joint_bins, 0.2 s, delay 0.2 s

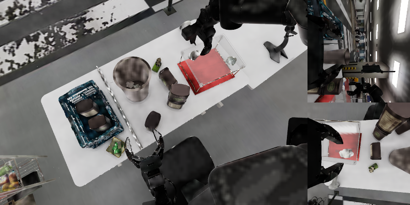R joints 68 -139 -35 -71 -41 12 55, 538 -382 206, 0 0 -100, 100 -2 0, 76. L joints 51 12 -15 -131 -9 -18 9, 317 106 293, 97 -23 5, -22 -97 -5, 97. Camera 208 104 956, 25 -16 -95, -54 -84 0

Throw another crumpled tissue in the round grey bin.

141 123 126 136 127 127 123 222 128 128 128 128 128 128 128 255
